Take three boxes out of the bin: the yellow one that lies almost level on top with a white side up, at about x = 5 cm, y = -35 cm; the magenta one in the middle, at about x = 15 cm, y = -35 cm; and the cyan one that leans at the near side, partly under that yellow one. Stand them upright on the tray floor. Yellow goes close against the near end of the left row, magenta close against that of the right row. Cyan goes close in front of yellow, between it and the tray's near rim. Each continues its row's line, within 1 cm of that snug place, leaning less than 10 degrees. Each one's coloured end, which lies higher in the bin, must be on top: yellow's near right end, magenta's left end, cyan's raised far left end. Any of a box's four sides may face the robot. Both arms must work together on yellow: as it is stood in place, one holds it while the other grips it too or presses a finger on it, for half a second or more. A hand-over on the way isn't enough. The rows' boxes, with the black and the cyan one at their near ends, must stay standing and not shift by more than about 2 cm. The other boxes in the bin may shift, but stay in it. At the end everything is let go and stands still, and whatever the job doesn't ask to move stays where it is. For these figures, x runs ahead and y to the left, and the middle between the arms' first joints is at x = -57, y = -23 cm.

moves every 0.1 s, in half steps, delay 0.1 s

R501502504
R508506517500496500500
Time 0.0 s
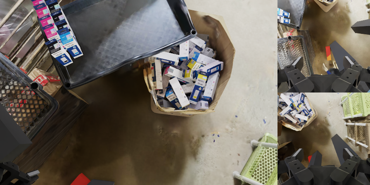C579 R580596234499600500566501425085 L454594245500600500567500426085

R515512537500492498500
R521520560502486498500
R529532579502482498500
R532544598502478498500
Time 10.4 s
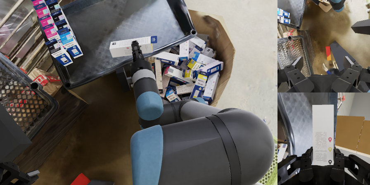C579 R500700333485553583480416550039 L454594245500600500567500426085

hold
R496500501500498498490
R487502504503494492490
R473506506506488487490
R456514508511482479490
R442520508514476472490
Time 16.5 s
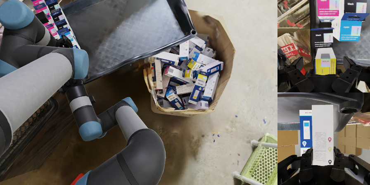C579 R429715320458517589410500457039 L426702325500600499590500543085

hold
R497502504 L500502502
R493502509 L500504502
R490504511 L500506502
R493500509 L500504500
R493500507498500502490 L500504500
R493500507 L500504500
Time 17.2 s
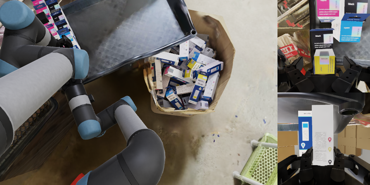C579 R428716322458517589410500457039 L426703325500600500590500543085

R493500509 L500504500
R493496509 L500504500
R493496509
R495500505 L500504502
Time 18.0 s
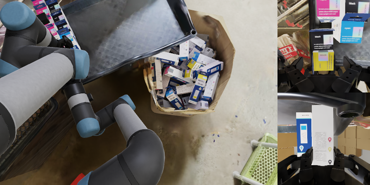C579 R427718323458518589410499457039 L426704325500600499590500543085

R498498502 L500502500
R500498502 L500504500
R500500502 L500506500
L500506502
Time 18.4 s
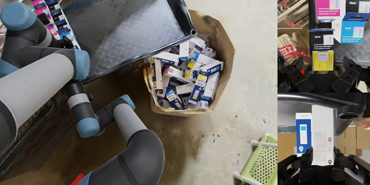C579 R427718323458518589410499457039 L426705325500600500590500543085

R500502500
R500502500 L500502500
L500502500500500500460
L500502500500500500460
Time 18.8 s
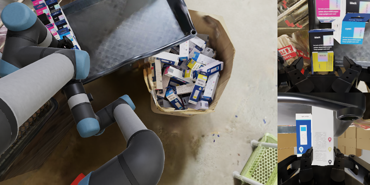C579 R427719323458518589410499457039 L426706325500600500590500543085

L500502498500500502460
L500500498500500502460
L500500498500500500465
L500500500500500500476
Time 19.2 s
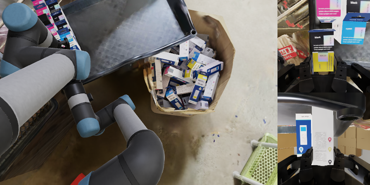C579 R427719323458518589410499457039 L426706325500600500590500543042

L500500500500500500481
L500500500500500500481
L500500500500500500481
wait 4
R500502502
R500504502 L500504500
R500504500 L500504500
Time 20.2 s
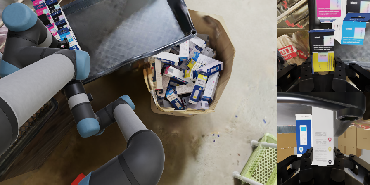C579 R427719323458518589410499457039 L426706325500600500590500543039

R502506500 L500506498
R502504500 L500506498
R502506500 L500506498
R502506500 L500506498
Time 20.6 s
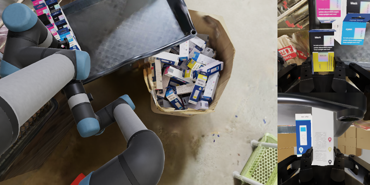C579 R427719323458517589410499457039 L426706325500600500590500543039

R500504498 L500506498
R502504498 L500506498
R502504498 L500506498
R502504498 L500504498
R500504498 L500504498
R500504498 L500506498
R502504500 L500506498
R502504498 L500504498
R500504498 L500504498
R500504498500500500514 L500506498500500500521
R502504500500500500513 L500504498500500500521
R502504500500500500513 L500504498500500500521
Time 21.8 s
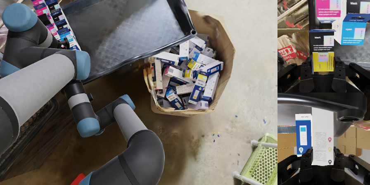C579 R427719323458517589410499457043 L426706326500600500590500543042

R500504500500500500505 L501504496498500500515
hold
hold
hold
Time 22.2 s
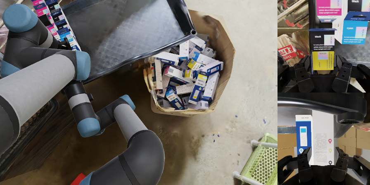C579 R427720323458517589410499457052 L426707325500600499590500543060

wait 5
R503496494 L500496502
R505492491 L500492502
R509482481 L500484502
R512472475 L500474502
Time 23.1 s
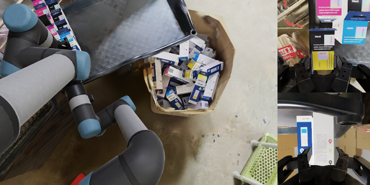C579 R428720322458518589410499457052 L426706325500600499590501543060

R521460469496500497500 L500464502502500500525
R531454468493498493500 L500458500502500500525
R545448472488494488506 L500454502500500500524
R556444480484492483506 L500450502500500500513
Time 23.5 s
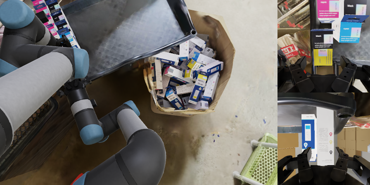C579 R432715316458522588410500457053 L426701325500600500590500543078

R570436480479490479505 L495444507498500498500
R576434477475488476500 L492438513
R584426476473486476500 L487432520496500497500
R591426475473486478500 L487428522496500497500
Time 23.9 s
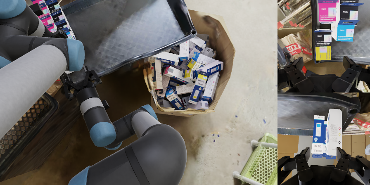C579 R445706311456541580414506450058 L425692326501600498590500543085

R595422476477484480500 L482424526494500497500
R597422476478484485500 L482422526
R594422480481484489500 L479422529496500497500
R594424482485484494500 L481424530494500497500
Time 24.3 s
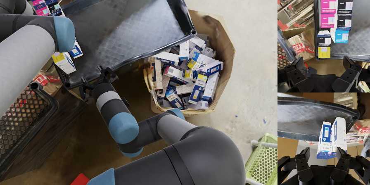C579 R462694306455558568420507441058 L422680330502600494590500543085

R585432484488484496500 L481432530494500497500
R577438485488484498500 L484436526496500497500
R565446487490488499500 L485446522498500498500
R556452488492490499500 L487450520496500497500
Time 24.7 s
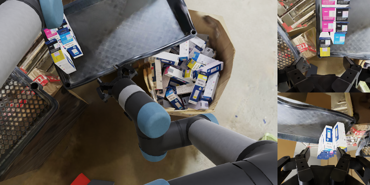C579 R477683303450565557426503433058 L420669335504599491590501543085

R542464492496494499500 L487462516
R533470493496494499500 L490468513
R519480497 L493484507
R508486499 L497490504
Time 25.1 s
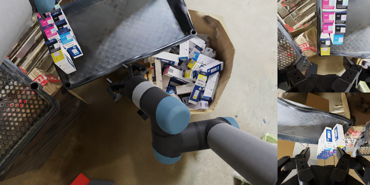C579 R485677301448568552429501429058 L418664337505599489590501543085

R502492502 L498494502
R502494500 L498494502
R500494500 L498494502
R500492500 L498494500
R500494500 L498496500
hold
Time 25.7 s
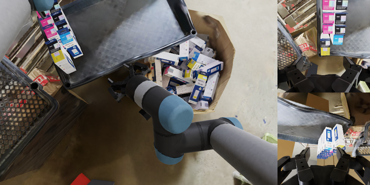C579 R485676301448568552430501429058 L418663338505599489590500543085

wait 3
R505510509500500498500
R522538532498498490500
R545582563495498479500
R572628590490494470500
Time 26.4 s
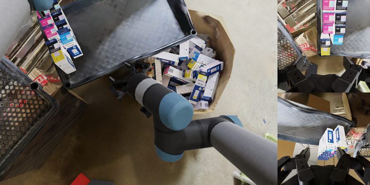C579 R487680305450570552430503429058 L417663338505599489590500543085

R594668601485492463500
R616696602480488459500
R633714595476484456500
R644726576472478455500
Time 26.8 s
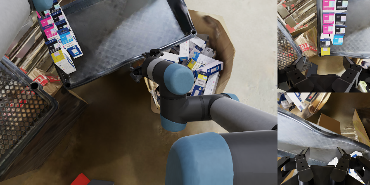C579 R505709322465584542436512424058 L417662338505599489590500543085

R650726555470474459500
R649718530467472463500
R642702509466470469500
R625676490467472475500
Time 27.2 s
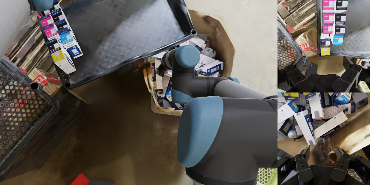C579 R532749332484597520453510412058 L417662338505599489590500543085

R605648477472474482500
R580610476478480487500
R549570481485488492500
R522534489492496497500
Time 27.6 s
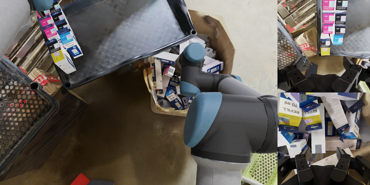C579 R549773330493600503467500405058 L417662338505599489590500543085

R505514493
R503508494
R501508494
R501508494
R501508494
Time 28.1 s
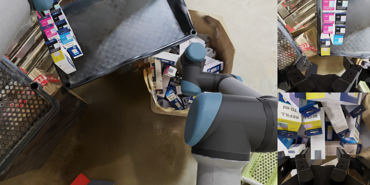C579 R551775329494600501468499405058 L417662338505599489590500543085

R501506496
R500504498
hold
hold
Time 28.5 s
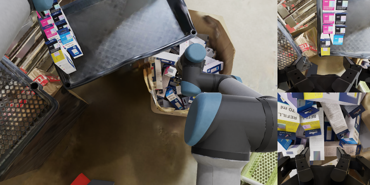C579 R551775329494600500468498405058 L417662338505599489590500543085

hold
R501512506
R502522510
R504530513498500498500
R504530511
R502530510
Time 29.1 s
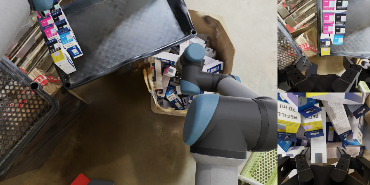C579 R552779330494600500468498405058 L417662338505599489590500543085

R500530512
R501522508498500498500
R501524506
R501526504
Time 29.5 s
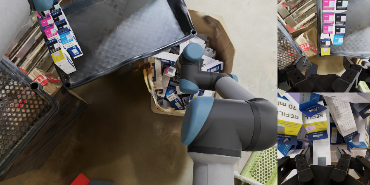C579 R552784332496600499468498405058 L417662338505599489590500543085

R499526504
R500526500
R502528498
R502522498
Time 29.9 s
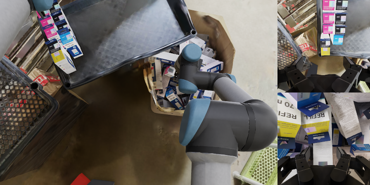C579 R552789333496600499468498405058 L417662338505599489590500543085

R500512500
R500502500500500500462
R500502500500500500462
R498500498500500500465
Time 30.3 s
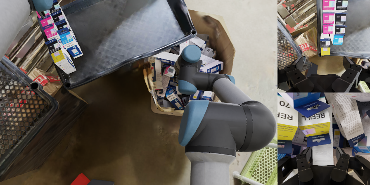C579 R553791333496600499468498405047 L417662338505599489590500543085

R498500500500500500481
R498500500500500500481
R498500500500500500481
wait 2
R500498500
R500498500
R490490499501500506490
R482480499502500512490
R476470500501502518490
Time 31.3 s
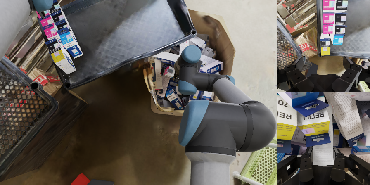C579 R552791332494600499468498405039 L417662338505599489590500543085

R477466505503502521490
R479466505503502521490
R479464507505502521490
R479464507503502519490
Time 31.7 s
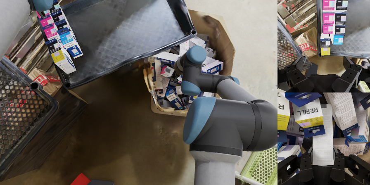C579 R547786331481598500468494406039 L417662338505599489590500543085

R478462509503502519490
R478462509503502519490
R480462509505502519490
R480462509505502519490
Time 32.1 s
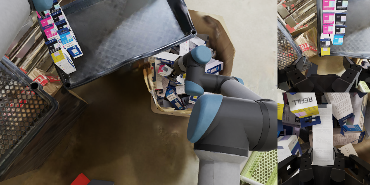C579 R542781331470595502467491406039 L417662338505599489590500543085

R480460509505502519490
R480458509505504521490
R483458508505504519490
R490444499506514517490
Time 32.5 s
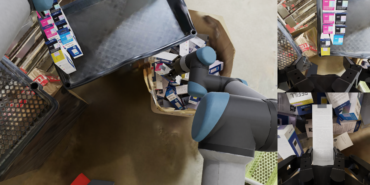C579 R538776331458591504467489406039 L417662338505599489590500543085

R495432491506522515490
R505414482506534515490
R507410481506538515490
R509402477506542515490
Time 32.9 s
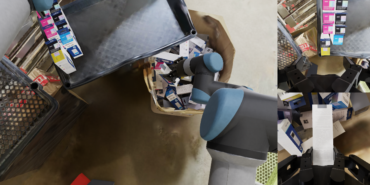C579 R536765327450586513454487412039 L417662338505599489590500543085

R508404477506540515490
R499394482512538514490
R488386488516538513490
R467378503525532510490
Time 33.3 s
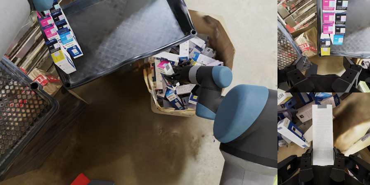C579 R536748322448580530435485425039 L417662338505599489590500543085

R452380511529526506490
R438384523534518501490
R433388526535516499490
R429390530535512497490
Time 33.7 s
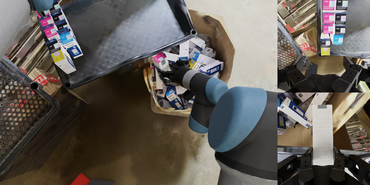C579 R527728323452571551424496435039 L417662338505599489590500543085

R427390530537512497490
R427388530537512497490
R429388530537512497490
R431392528535512497490
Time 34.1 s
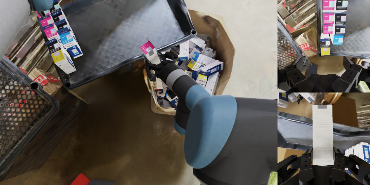C579 R514709328458558569419511442039 L417662338505599489590500543085

R431394528535510497490
R446412524529508498490
R459430520522506499490
R480460513512504500490
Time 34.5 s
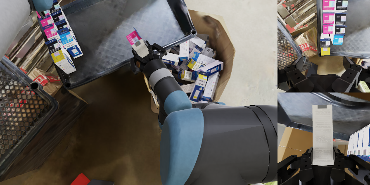C579 R502694332463545581416522450039 L417662338505599489590500543085

R491476509506502499490
R501486506
R501486506
R501488504
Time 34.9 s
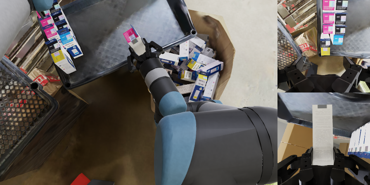C579 R500691333464543583416524451039 L417662338505599489590500543085

R501490504
R501492504
R502496502
R500496502
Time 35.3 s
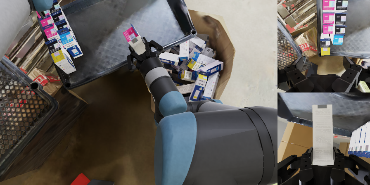C579 R500690333464542583416524452039 L417662338505599489590500543085

hold
hold
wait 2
R489506504502500502490
R456522514501500506490
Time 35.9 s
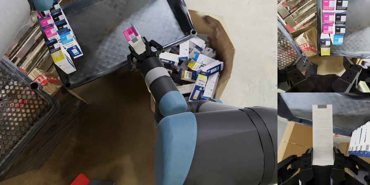C579 R500689333464542584416525452039 L417662338505599489590500543085

R408544521502502512490
R362566520501502518490
R329580509502502525490
R313586492502502529490
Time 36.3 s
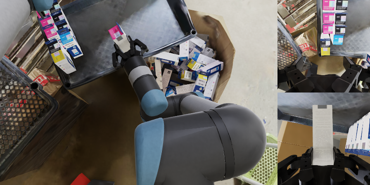C579 R483696337462536585414518453039 L417662338505599489590500543085

R314588472500502528490
R334580459500500526490
R367564456499500522490
R416544465500500516490
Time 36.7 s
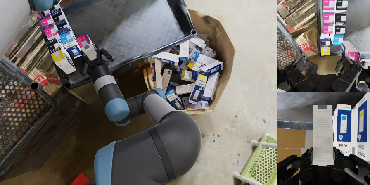C579 R450709334457528586411504454039 L417662338505599489590500543085

R463528480497500508490
R493518491
R501512494
R501510496
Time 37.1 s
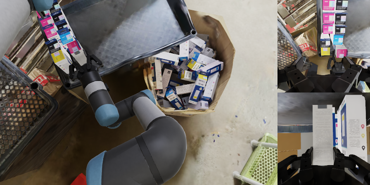C579 R443712331455526585411499454039 L417662338505599489590500543085

R501508496
R501508496
R501508496
R500504498
hold
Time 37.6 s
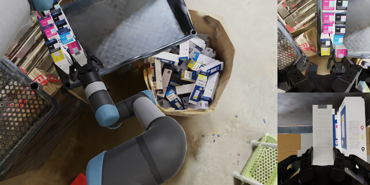C579 R443713330455526585411499454039 L417662338505599489590500543085

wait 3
R491504503500496498490
R483508506498492498490
R476510511498492498490
R478510511498494500490
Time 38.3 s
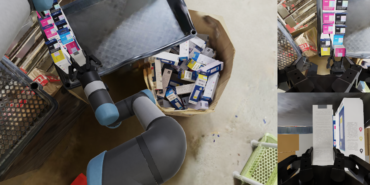C579 R441714331453527584413499451039 L417662338505599489590500543085

R487512508
R495514503
R500512502
R500510502
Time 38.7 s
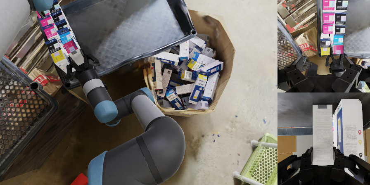C579 R439716332451528583414499450039 L417662338505599489590500543085

R500508500
R500506500
R500504500500500500514
R500502502500500500506
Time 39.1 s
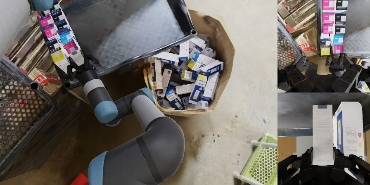C579 R439717332451528583414499450039 L417662338505599489590500543085

R500502500500500500506
hold
hold
hold
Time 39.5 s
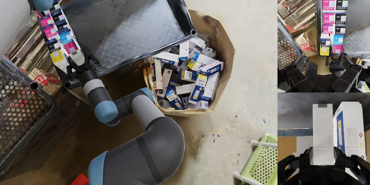C579 R439717332451528583414499450045 L417662338505599489590500543085

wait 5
R503496496
R505492491
R511482479
R514472474
R521460467
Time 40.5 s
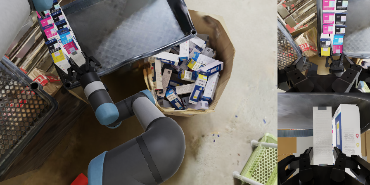C579 R440717329451528583414499450045 L417662338505599489590500543085

R528456464498500500500
R539452467488502500520
R546450477479502503520
R555444482471504504517
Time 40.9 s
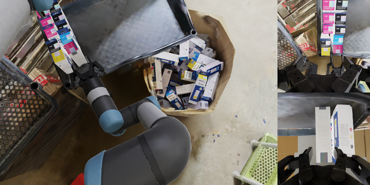C579 R446711322452533581413496450054 L417662338505599489590500543085

R561442483467504505500
R570438480461506504500
R574436479461506506500
R579434475460506508500
